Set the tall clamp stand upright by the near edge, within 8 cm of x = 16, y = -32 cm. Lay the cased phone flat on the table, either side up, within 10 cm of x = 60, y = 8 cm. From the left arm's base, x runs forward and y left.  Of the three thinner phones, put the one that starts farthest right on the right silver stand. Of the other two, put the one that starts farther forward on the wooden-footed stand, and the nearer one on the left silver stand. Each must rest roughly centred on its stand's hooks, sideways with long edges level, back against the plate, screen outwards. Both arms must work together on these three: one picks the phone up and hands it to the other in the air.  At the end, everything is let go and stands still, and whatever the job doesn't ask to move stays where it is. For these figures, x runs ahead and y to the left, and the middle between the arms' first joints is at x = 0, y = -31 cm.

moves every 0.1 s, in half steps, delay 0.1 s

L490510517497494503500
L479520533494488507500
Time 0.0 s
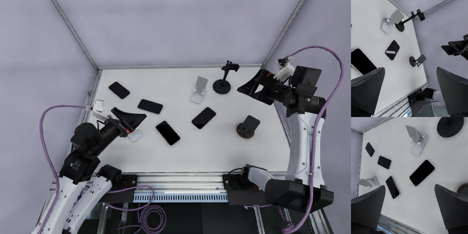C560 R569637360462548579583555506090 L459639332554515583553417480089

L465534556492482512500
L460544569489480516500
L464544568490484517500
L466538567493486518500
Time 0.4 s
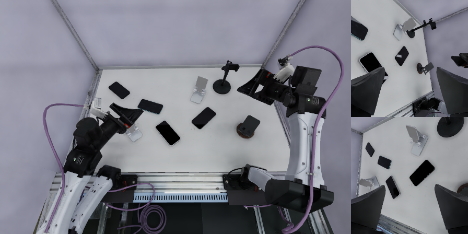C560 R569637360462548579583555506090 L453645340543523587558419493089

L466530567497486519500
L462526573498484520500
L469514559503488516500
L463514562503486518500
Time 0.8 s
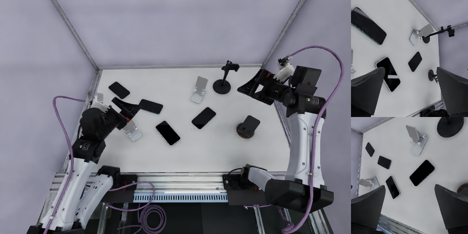C560 R569637360462548579583555506090 L448654350533536587565424507089

L457508567504482520500
L449512579503478523500
L458504568503482518500
L457496571504480520500
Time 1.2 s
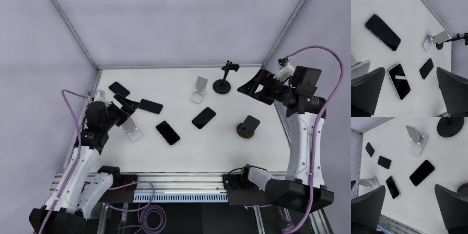C560 R569637360462548579583555506090 L444661357524544587569429516089

L454482574509480520500
L446478586510478524500
L454474574511482519500
L451482573509480520500
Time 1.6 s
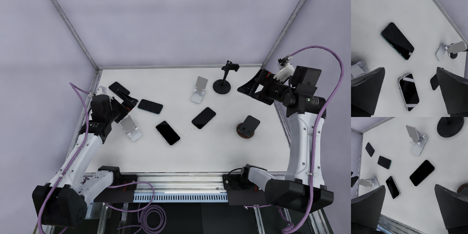C560 R569637360462548579583555506090 L439667366513551585573437527089

L450488576505480522500
L442486588506478524500
L451482578507482521500
L449488574505482522500
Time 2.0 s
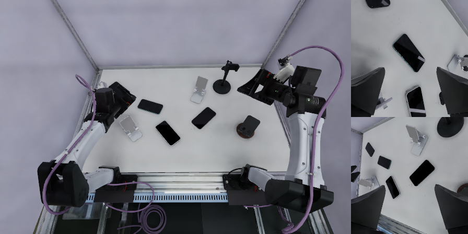C560 R569637360462548579583555506090 L433672375502557582575445537089

L448488577503482523500
L441492591502478525500
L448488577502482521500
L447492573501482522500
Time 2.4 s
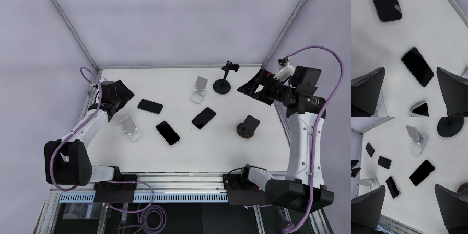C560 R569637360462548579583555506090 L428676384491561578576454545089

L445492574499482522500
L439498585496480526500
L448502566494482522500
L447510560492482523500
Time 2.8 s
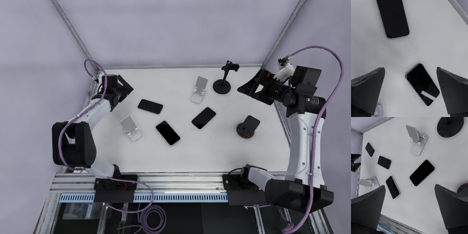C560 R569637360462548579583555506090 L423679395480563575576461553089

L443510559489482524500
L436512573487480525500
L445508559490482522500
L444516552485482522500
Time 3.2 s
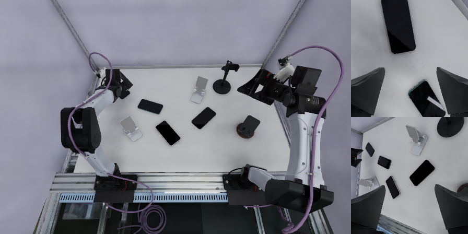C560 R569637360462548579583555506090 L417684405470566569575471560089

L443516551483482522500
L439516565482482525500
L446512547485484522500
L451516532483486521500
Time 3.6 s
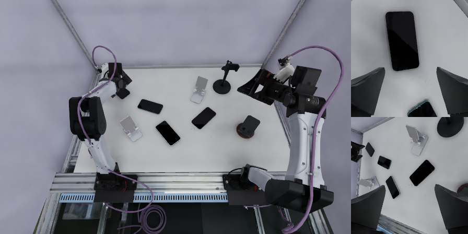C560 R569637360462548579583555506090 L412688415461567562572481567089

L454510524485486520500
L455502532488488518500
L458502529487488516500
L461504517487490514500
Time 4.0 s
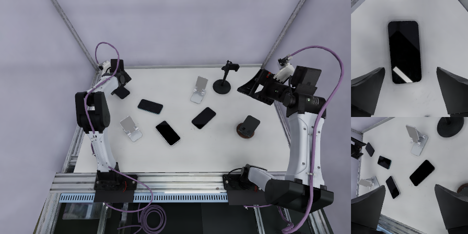C560 R569637360462548579583555506090 L408692421454569556570489571089

L465498511490490513500
L468498507490492513500
L471496508492492512500
L471494513492494512500
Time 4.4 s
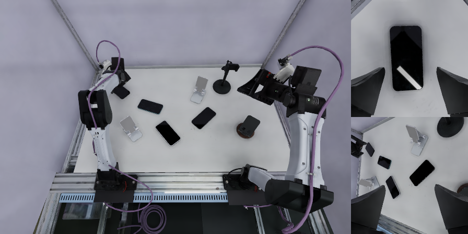C560 R569637360462548579583555506090 L406694424451570552568494573089

L470496511492494512500
L471496508492494512500
L474494505494494511500
L476492500496494511500
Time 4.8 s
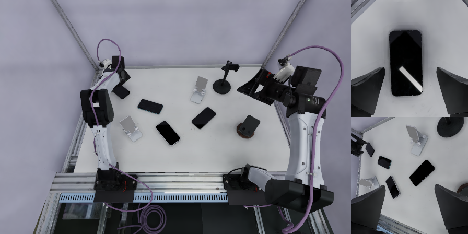C560 R569637360462548579583555506090 L405695426449570550567497574089

L480490498497494508500
L480486498497496508500
L480486500499496507500
L481486502499496509500
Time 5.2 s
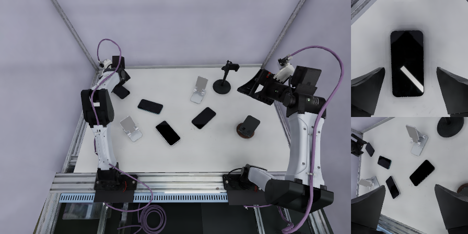C560 R569637360462548579583555506090 L404695426448570549567498574089

L483490501499496507500
L488494498498498505500
L495498498
hold
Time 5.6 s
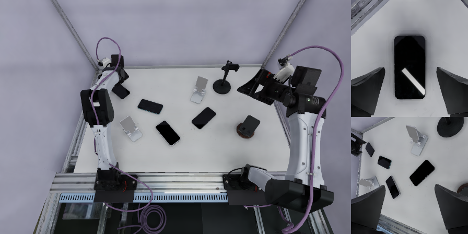C560 R569637360462548579583555506090 L402694426445568548566500575089

hold
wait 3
L503516501
L503530503
L503544503
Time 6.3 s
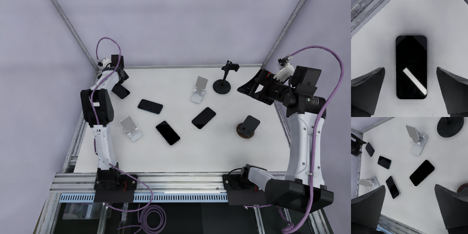C560 R569637360462548579583555506090 L402694426445569547566501575089

L503552501
L504554498
L504546498
L503536501
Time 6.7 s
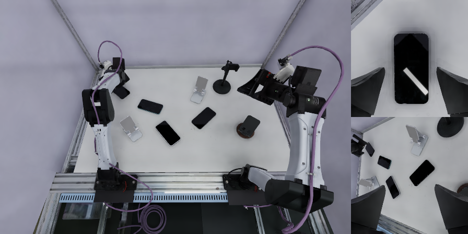C560 R569637360462548579583555506090 L402699426445569547566502575089

L503532501
L504532498
L504534498
L503534497
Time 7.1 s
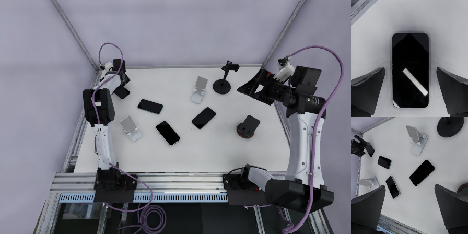C560 R569637360462548579583555506090 L402702427445568547566501575089

L504532498
L503528497
L503522497
L504520494
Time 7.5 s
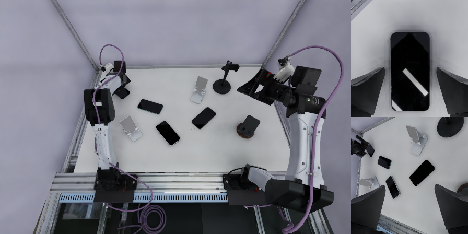C560 R569637360462548579583555506090 L402704427445568548566501575089

L504518494
L504518494
L504518494
L502514495
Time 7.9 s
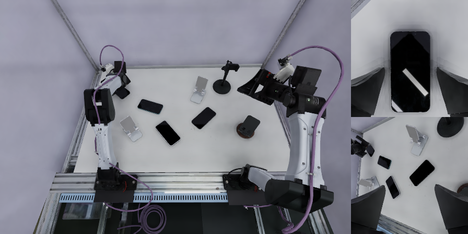C560 R569637360462548579583555506090 L402705427445568547566501575089

L504508498
hold
L502498504
hold
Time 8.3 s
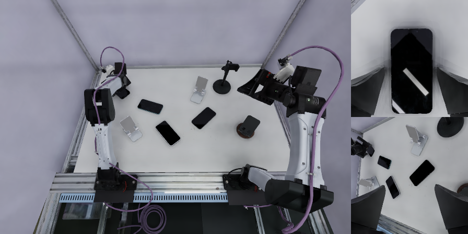C560 R569637360462548579583555506090 L402706426445568547566501575089

hold
hold
hold
L502500499500498500460
L502500499500500500460
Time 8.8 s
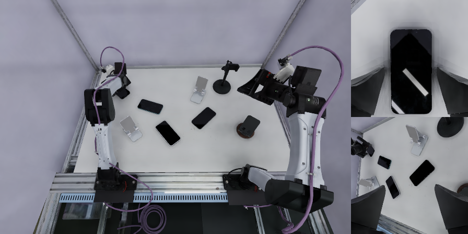C560 R569637360462548579583555506090 L402706426445568548566501575084

L502500499500500500460
L499500498500498500460
L499500498500498500460
L499500498500500500460
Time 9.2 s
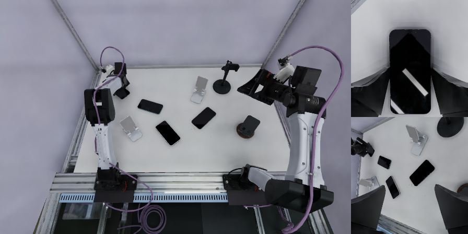C560 R569637360462548579583555506090 L402706426445568548566501575070

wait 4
R490500511493500499500 L501478497
R479500522488502497500 L501456497
R463500536480502493500 L501428497
R460492543476506491500 L501398497
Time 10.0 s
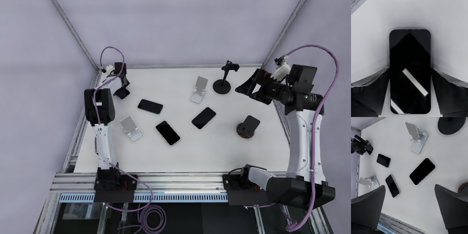C560 R567639362461552576584555505090 L402706426445568547566501575070

R464486544478510490500 L499378498
R468488542477512488500 L522362499511508504490
R470494541476514484500 L543354499518516507490
R467494540475512482500 L560350492522522510490
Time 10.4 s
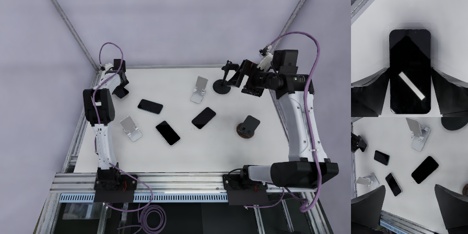C560 R559638369464562569586550500090 L402701424445571544566506575070

R480496528481512486500 L555370496522520510490
R487500521484512487500 L564388501523524514490
R491500515486512487500 L565404498526526515490
R483492522487510486500 L570412490526528519490
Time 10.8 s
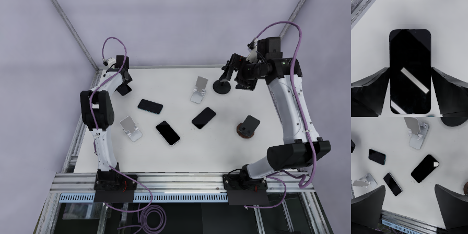C560 R554639375469572563590544494090 L411690420448568552573505568070

R478494525490506487500 L583404490528532520490
R485500520490508487500 L589390503537532519490
R488502514490508487500 L589384505541532519490
R495496509494508492500 L558396512537522515490
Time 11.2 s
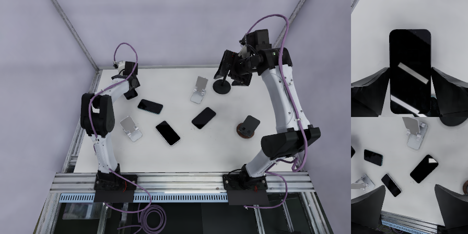C560 R549640379474577559592538491090 L424688414453563561583509555070

R495494509497506493500 L557402510537520515490
R495498509497506493500 L560406509536520513490
R491498515498506490500 L575410498537524515490
R490496513499506492500 L564410501533520512490
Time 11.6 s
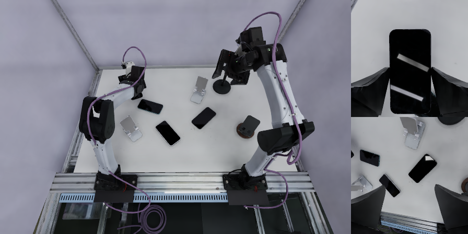C560 R548641380478579557594534489090 L434685411457556571589511545070

R492500512497506493500 L571404504537522510490
R496502511498506494500 L571402504539520509490
R495502513499506494500 L581404496540522511490
R493502509500504496500 L567408499536518508490
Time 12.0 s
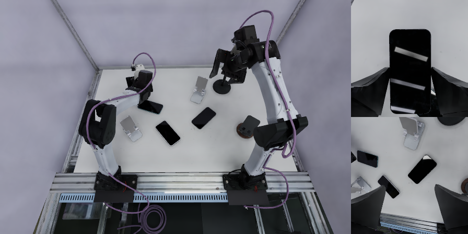C560 R546642383480581555595531488090 L444683408463548579593515534070

R495502509500504496500 L575408498538520508490
R497502508 L575406498539518505490
R498504510504506498500 L583406490540520507490
R498502510504504498500 L572408495537516504490
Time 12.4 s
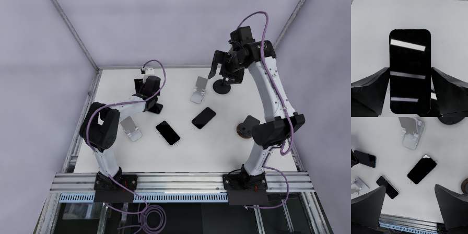C560 R545644383482583553595529488090 L457682404471540587595519523070

R498506510504504498500 L578408495538518503490
R496508511504504498500 L576406494539516500490
R497510512504504498500 L582408489540518502490
R496506511506504499500 L572412491537514499490
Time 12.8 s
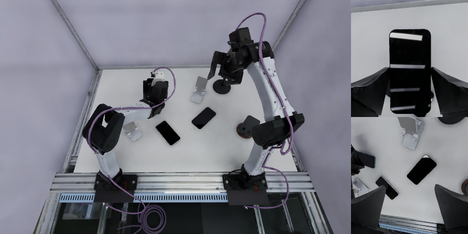C560 R545646384482583553595528488090 L467680401478532592596522516070

R498502512506504499500 L578414488537516499490
R498500510506504499500 L578418488536514498490
R498494510509504501500 L584424483537516499490
R497494508507504501500 L575434487532514499490
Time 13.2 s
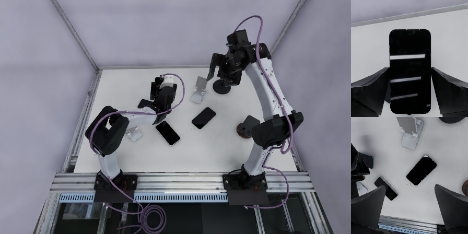C560 R544649385482583552595528488090 L480674397487520597597524508070

R499492507507504501500 L577442486530514500490
R500484504509504501500 L577450486529512501490
R500484504509504501500 L588450482529514501490
R501484502507504501500 L578448484527514497490
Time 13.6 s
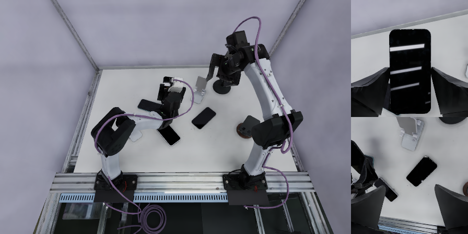C560 R544650385482583552595528488090 L489673394493513599596527504070

R501482502507504501500 L584442483528516494490
R500482500506504499500 L585430485532514493490
R502484499506504499500 L595426483534514492490
R502486499 L586428487529512492490
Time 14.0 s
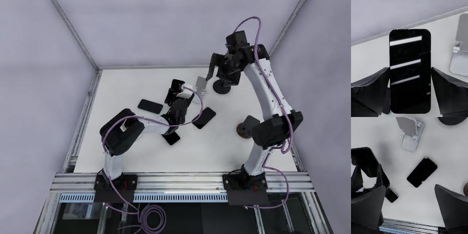C560 R544649385483583553595528487090 L499674389500507600595531498070

R502490499 L591422485530514489490
L589416484531514487490
R501504502 L599416481533514486490
R501506502 L586424483529514486490
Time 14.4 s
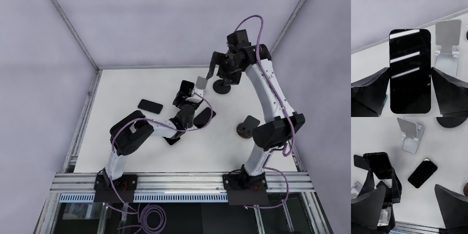C560 R544647385484581556595528486090 L511673386506499600594533495070

R501506502 L589426479527514486490
R501506502 L581426480525512487490
R500506500 L582422482527512486490
R500506500 L577428482525512487490
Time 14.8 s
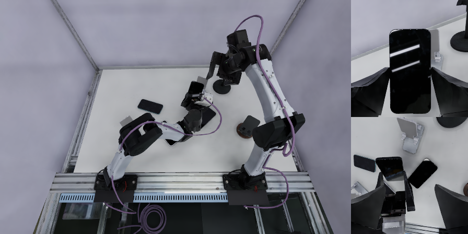C560 R544647385484581556595528486090 L522671383511492599594534492070

R500506500 L566432482522512486490
R500506500 L555434487520510487490
R500506500 L547434488518508486490
R500506500 L542436491518508486490
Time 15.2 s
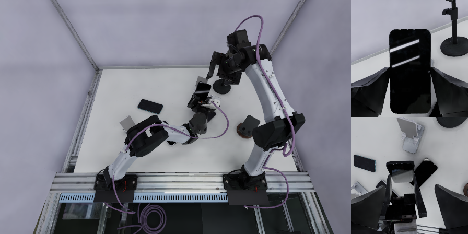C560 R544647385484581556595528486090 L530670380514487598593534491070

R500506500 L542438491516508487490
R500504500 L539440490516510487490
L539442490516510487490
L539442490516510487490
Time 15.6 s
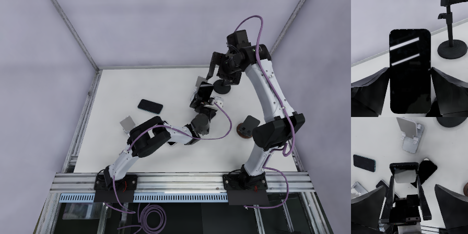C560 R544647385484581556595528486090 L532670379515486598593534490070

L538440492514510487490
L534440492514508487490
L528442494513508486490
L526442495512508486490
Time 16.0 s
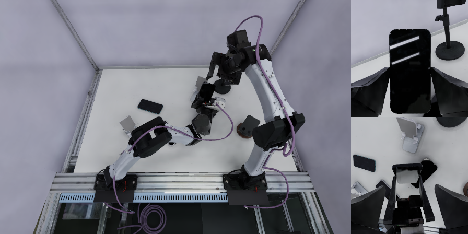C560 R544647385484581556595528486090 L534669379516484597593534490070

L524446496512508486490
L524446494512508488490
L522450495510508489490
L517466495508508492490
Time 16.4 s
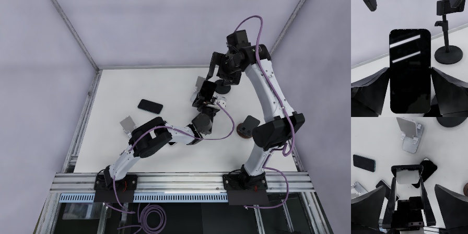C560 R544648385484582555595528486090 L536664379516481597595531491070

L512482497506506498490
L506492499
L504496500
hold
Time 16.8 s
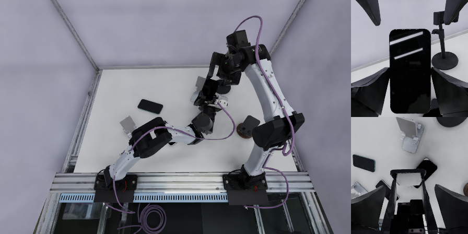C560 R544648385484582555595528486090 L537662378518478596595530489070

hold
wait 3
R496508506499504498500
R492516512498508496500
R491528515498508496500
